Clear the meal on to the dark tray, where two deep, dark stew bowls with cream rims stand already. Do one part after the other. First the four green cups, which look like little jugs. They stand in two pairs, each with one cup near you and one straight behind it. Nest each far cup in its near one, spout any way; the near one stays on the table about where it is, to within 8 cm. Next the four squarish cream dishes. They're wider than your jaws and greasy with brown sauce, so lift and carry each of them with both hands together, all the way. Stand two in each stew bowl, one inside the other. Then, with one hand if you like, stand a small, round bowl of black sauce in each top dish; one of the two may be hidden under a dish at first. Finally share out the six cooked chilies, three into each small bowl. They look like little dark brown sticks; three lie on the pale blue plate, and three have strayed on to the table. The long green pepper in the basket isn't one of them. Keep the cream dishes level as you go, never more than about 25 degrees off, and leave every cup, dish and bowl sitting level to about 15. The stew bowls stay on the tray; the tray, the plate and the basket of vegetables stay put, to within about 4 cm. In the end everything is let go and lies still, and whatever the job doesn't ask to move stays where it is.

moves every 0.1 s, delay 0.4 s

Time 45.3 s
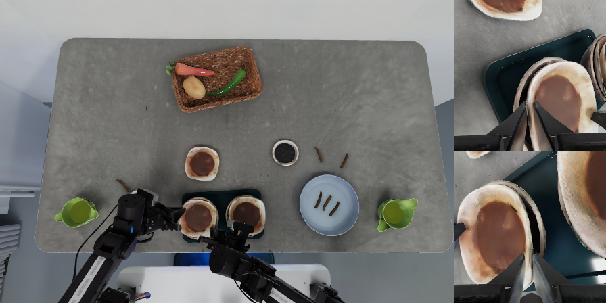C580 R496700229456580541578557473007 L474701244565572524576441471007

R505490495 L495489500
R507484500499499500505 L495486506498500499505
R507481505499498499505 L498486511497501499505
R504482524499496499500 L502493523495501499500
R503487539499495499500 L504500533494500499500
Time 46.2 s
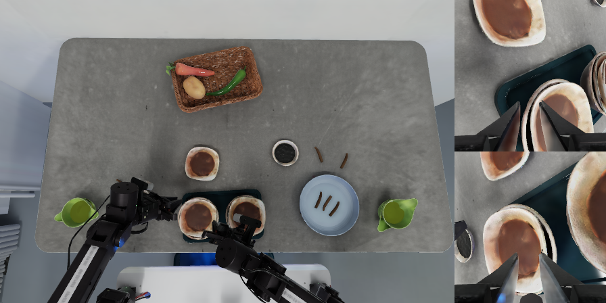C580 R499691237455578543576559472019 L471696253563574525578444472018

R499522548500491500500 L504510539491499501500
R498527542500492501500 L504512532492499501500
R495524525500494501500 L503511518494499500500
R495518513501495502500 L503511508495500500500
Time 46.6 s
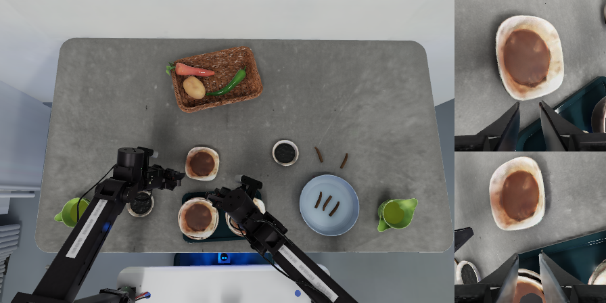C580 R500692260454580540578557475019 L471698273561577519579443477018

R493507504501496502500 L502507501496500499500
R494502500500497502500 L502504499497500499500
R495501498 L502501497
R495501498 L502501497
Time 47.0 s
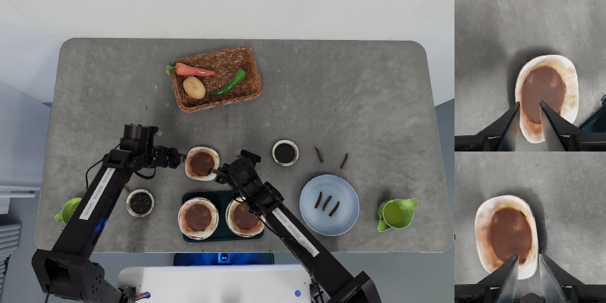C580 R502701275454580537580556478019 L472702285559579515580444481018

R495500498 L502501497
R495500498 L502501497
R496501499 L502501497
R498501499 L502501498
L502500498
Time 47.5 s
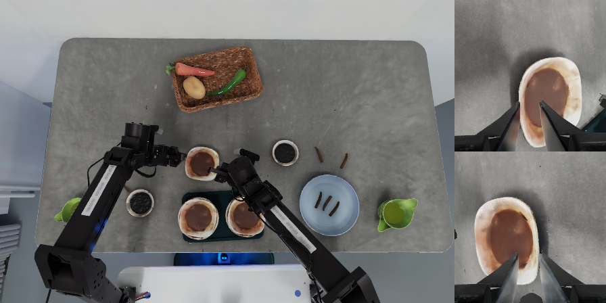C580 R501702275452580537579557479019 L472703286559580514581444482018

hold
hold
hold
R498512501 L502512499
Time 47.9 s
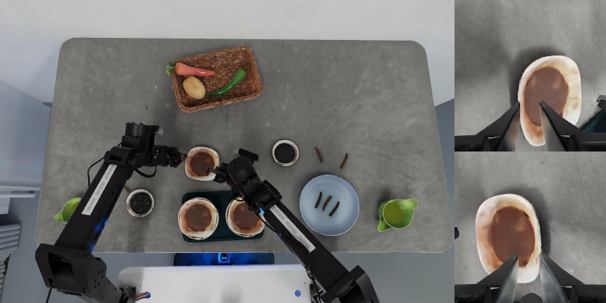C580 R500703275451580536579558480019 L472703285559579513580443482018

R497524501 L503524499
R496524500 L504523500
R496515501 L505515501
R497504502 L503505503
R499502501 L500503502
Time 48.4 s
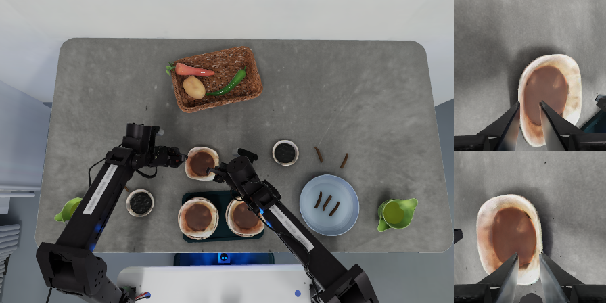C580 R499705275451579536579558481019 L472706285560579512580442483018

R500500501500501500481 L499501501501500501481
R501500500500501500481 L498501501501500501481
R501501500500501500492 L498501502501500500493
R501500501500501500495 L499500501500500500494
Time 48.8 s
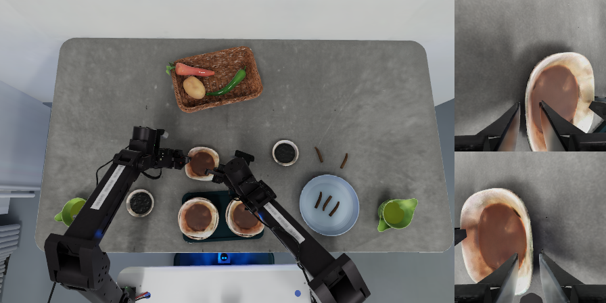C580 R498710275451579536579558482019 L474711284560579512580442483018

R500500501500501500495 L499500501500500500494
R501500500500500500495 L499500501500500501494
R500493499 L500493499
R499486498 L500485498
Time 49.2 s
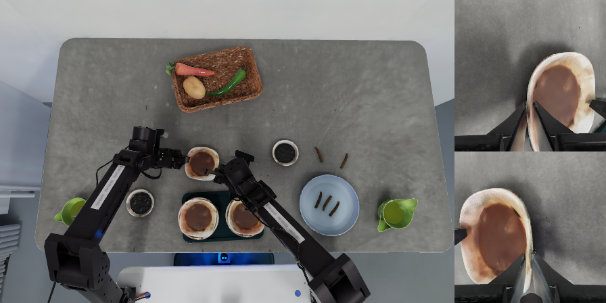C580 R498710275451579536579558482006 L474711284560579512580442483007

R499472492 L500472492
R499461487 L499461487501500500494
R499461477 L498461477
R498467469500501500495 L497467469
R497478461 L497478461499501501494
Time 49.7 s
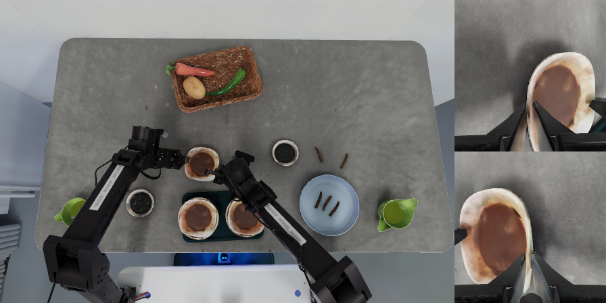C580 R498709274451579535579558481006 L474709284560579511580442483007

R497485457 L497485458
R497491455499502500495 L497491457
R497494456 L497494456500501500494
R498498457 L497498457
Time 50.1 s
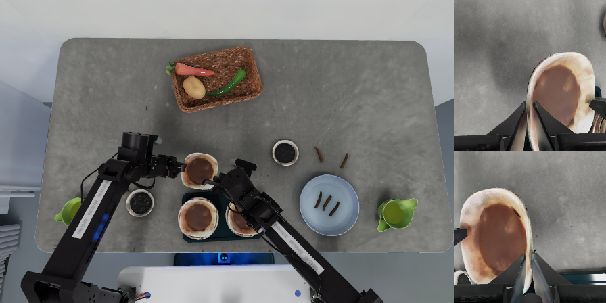C580 R497694265451579537579558481006 L474695275561579512579442482007

R498500457 L498499458
R498504459501502500495 L498504460
R498508462 L498508463502501501494
R498512477 L499511477
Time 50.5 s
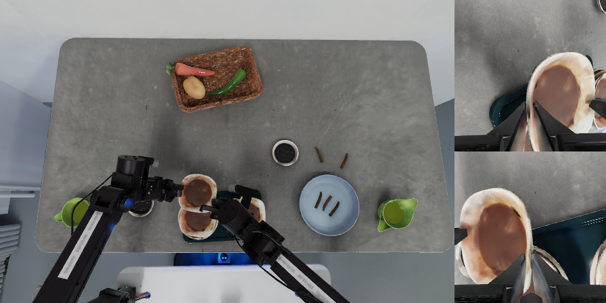C580 R497691248451579536579558480006 L473692258561579510579441482007

R499514490 L499513491
R500510500 L500510500
R501507502 L500506502
R501503502 L501503502
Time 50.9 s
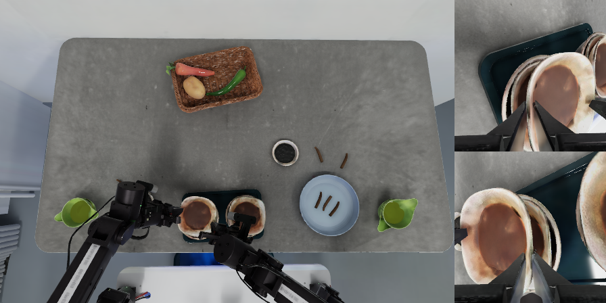C580 R496693232452580537579558479006 L473694242561579509579441481007

R501502502 L501501502
R501500502
R501500502
R501499502
